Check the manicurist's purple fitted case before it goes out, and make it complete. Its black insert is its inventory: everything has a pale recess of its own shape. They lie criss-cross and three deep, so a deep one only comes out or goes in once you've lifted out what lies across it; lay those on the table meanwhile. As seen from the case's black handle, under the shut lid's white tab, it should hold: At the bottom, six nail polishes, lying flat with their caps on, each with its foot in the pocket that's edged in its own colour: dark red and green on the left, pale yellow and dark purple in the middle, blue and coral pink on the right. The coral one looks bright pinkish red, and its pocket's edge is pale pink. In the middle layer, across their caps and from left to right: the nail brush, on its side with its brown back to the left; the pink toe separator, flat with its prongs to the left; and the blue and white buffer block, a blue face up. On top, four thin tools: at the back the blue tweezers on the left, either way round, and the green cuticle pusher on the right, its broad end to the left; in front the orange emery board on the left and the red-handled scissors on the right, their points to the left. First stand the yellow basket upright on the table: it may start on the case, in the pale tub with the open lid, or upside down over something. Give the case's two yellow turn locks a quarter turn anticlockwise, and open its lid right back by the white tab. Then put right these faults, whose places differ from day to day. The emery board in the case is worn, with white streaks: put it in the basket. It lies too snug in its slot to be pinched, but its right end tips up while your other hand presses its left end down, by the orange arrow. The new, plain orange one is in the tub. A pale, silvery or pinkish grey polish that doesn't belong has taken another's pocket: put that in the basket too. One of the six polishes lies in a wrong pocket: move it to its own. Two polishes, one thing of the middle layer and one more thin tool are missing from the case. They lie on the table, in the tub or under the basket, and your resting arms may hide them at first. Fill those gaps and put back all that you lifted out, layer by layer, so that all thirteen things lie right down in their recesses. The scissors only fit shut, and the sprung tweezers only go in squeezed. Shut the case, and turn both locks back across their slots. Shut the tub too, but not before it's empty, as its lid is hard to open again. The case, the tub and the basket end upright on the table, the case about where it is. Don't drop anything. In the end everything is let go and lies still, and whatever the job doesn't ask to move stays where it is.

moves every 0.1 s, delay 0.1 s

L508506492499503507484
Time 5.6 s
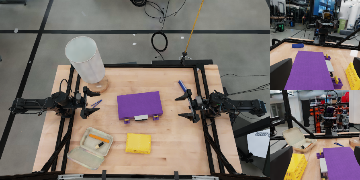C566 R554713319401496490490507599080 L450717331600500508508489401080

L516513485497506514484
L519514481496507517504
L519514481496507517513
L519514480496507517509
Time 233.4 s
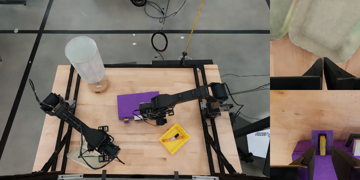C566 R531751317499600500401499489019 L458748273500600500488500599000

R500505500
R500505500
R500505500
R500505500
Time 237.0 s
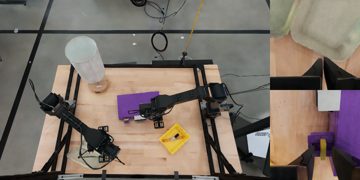C566 R530753317499600501491499600021 L457743272500600500488500599000

R500494500 L495477495
R482485494499495506479 L493472492
R465475488498491511479 L490460488
R459480486498490513490 L485464481499499501500
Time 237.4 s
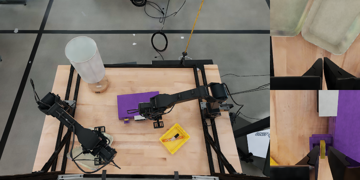C566 R524747315492600499485499599000 L455730268501600500488500599000

R462492487499492511500 L484479479
R465498488499493509500 L484487478
R465498488500493509500 L481492475
R465498488500493510500 L479497472
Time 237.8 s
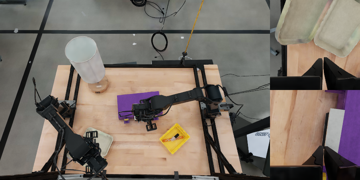C566 R509745311479598496475498597000 L448723260500600500487500599000

R465498487500493510500 L477499470
R478499492500495506500 L487499481
R477499492500495507500 L487501482499500500500
R471498490500495509500 L483503476
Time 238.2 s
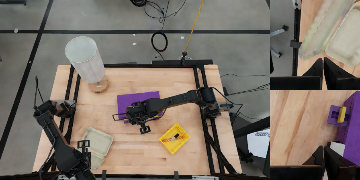C566 R497745307467594495467494594000 L440723249500600500487500599000

R465497488501493510500 L478504470
R464497487501493510500 L485507478
R464498488501493510500 L491511487
R465498488501494510500 L493513490500500501500
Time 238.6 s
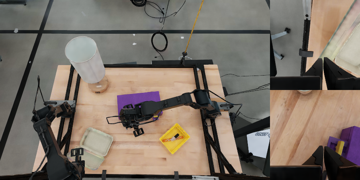C566 R484745302456590492460488591000 L435726242501600500487500599000

R465498488502494510500 L493514489
R464499487502493511500 L493514489
R466500488502493511500 L493513490
R469508490503494511500 L496517494
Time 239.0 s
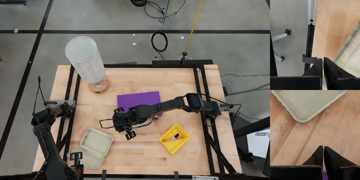C566 R470745298445583490454480586000 L432732238500600500487500599000

R473517491503494511500 L499521498
R478517492502495510500 L501520499
R485517495502496508500 L500515500
R490516497502497506500 L500512499
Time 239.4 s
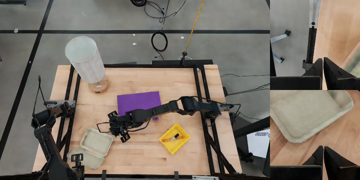C566 R462752295435575488451471582000 L431739237500600501487500599000

R493516497502497504500 L500510500
R494512497501497504500 L500508500
R495509498501498503500 L500506500
R497508499501499502500 L500505499
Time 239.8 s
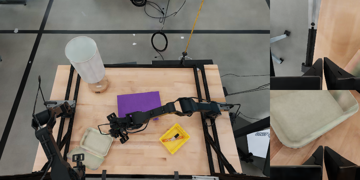C566 R459757295431572488450466580000 L431742237500600500487500599000

R497506499501499502500 L500504499
R497505498 L500503500
R498505499500499502500 L499503500
R498505499 L500503500
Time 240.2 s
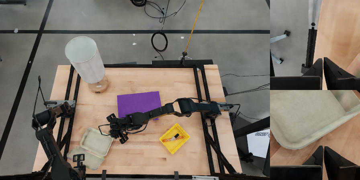C566 R458760294430570487450464579000 L431744237500600500487500599000

R498504499 L499503500
R498502499501499501500 L500502500
L499502500
hold
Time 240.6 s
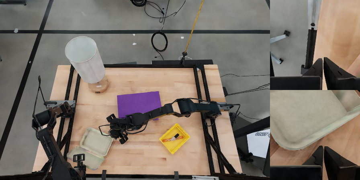C566 R458761294429569487450463578000 L431745237500600500487500599000

hold
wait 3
L502498508
L504497516
L506493518
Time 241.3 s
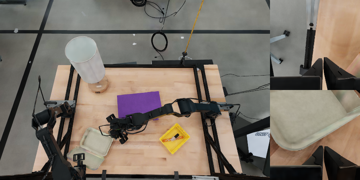C566 R458761294429569487450463578000 L432744240500600501487499599000

L505489516
L505486515
L504486515
L505487516
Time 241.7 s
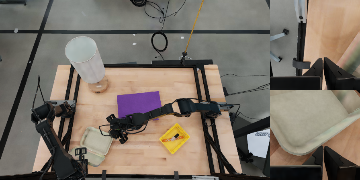C566 R458761294429569487450463578000 L434739246500600500487500599000

L506487516
L506489517
L505490517
L506493519
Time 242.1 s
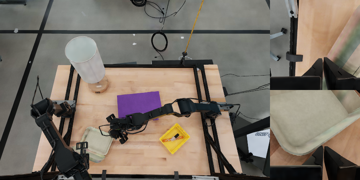C566 R458761294429569487450463578000 L437734253500600500487500599000

L507495519
L508498520
L507501521
R511490502 L507502520
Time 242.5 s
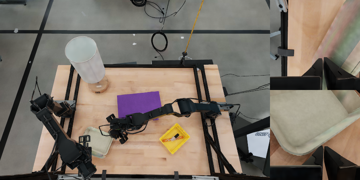C566 R458761294429569487450463578000 L440733260499600500487500599000

R522481504 L507503519
R527475505 L506503518500501499500
R518482503 L504502512
R518483503499500500540 L505503511
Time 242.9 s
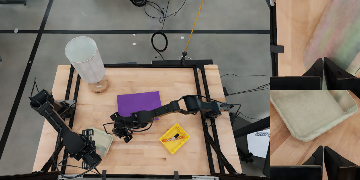C566 R466753296429569487450463578000 L442734267500600499488501599000

R523480504499500500540 L506505514
R527475506500501500530 L507506518
R518484503500500500510 L504504512
R507493501 L505508515
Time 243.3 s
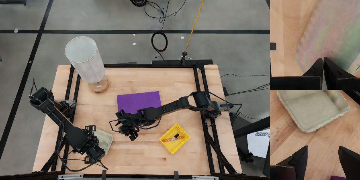C566 R474745297429569487450463579039 L444736272500600499488501599000

L508513520501500500500
L510518524
L509520522
L505512513
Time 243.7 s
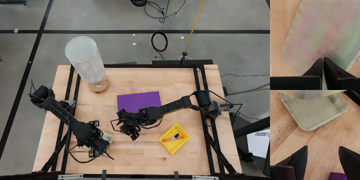C566 R474745297429569487450463579039 L447743280499600500487500599000

L504512509
L504515509
L503517511
L502510506
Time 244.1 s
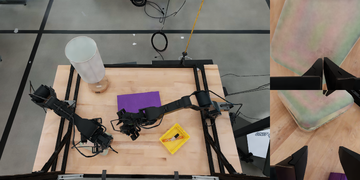C566 R474744297429569487450463579039 L449748284500600500487500599000

L501508503
L501509502
L501510503
L501507502
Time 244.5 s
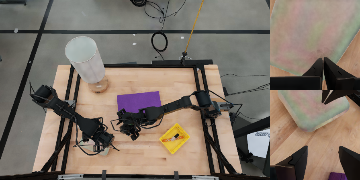C566 R475744297429569487450463579039 L449751286500600500487500599000

L501506502
L501505501
L500505502
L500505501
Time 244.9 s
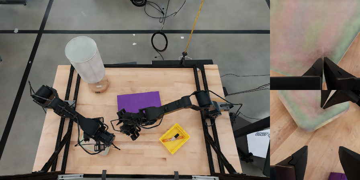C566 R475745297429569487450463578039 L450753286500600500487500599000

L500505501
L500503501
L500502501
hold
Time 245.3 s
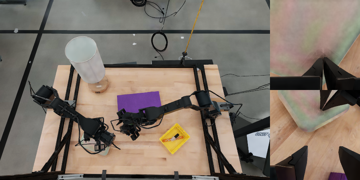C566 R475745297429569487450463578039 L450754286500600499487501599000

hold
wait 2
R504503501 L499496500
R509507502 L499491501
R509505502 L495480503501500500540
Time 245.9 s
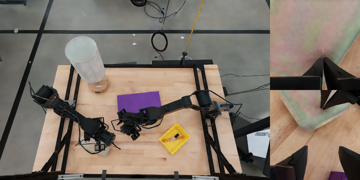C566 R476746298429569487450463578039 L450753286500600499487501599000

R506503501 L491474505500500500540
R504501501 L491475505500500500540
R502502500 L495486503500500500520
R502501500 L496489503500500500507
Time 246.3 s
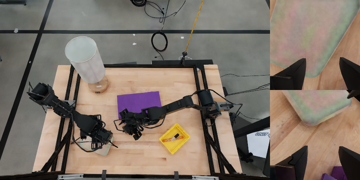C566 R478746298429569487450463578039 L447744288499600500487500599048

R502500500 L496488503
R502501500 L496487502
R501501500 L496489502
L498491501
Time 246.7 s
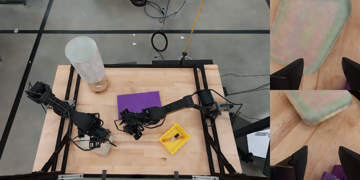C566 R479747298429569487450463578039 L446740289499600500487500599049

R501501500 L498493501
L498495501
R501500500 L498495501
R501500500 L498494501
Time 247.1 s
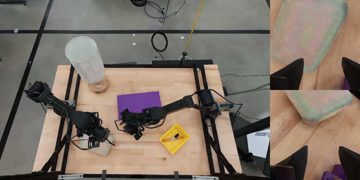C566 R479747298429569487450463578039 L445737289499600500487500599049

L498495501
L498496501
L499498501
hold
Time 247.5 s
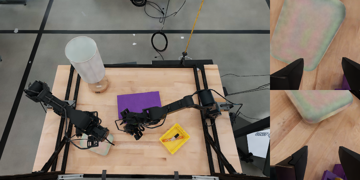C566 R479747298429569487450463578039 L444736290499600500487500599049

hold
hold
hold
hold
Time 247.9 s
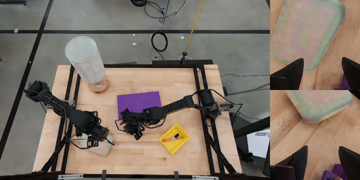C566 R479747298429569487450463578039 L444736290499600500487500599049

hold
hold
hold
hold
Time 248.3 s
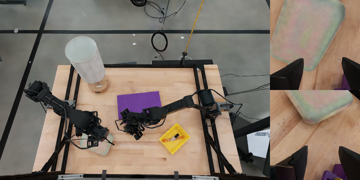C566 R479747298429569487450463578039 L444736290499600500487500599049

hold
hold
hold
hold
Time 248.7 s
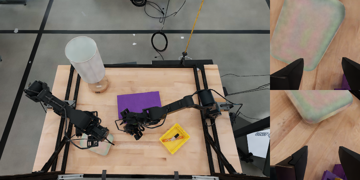C566 R479747298429569487450463578039 L444736290499600500487500599049

done
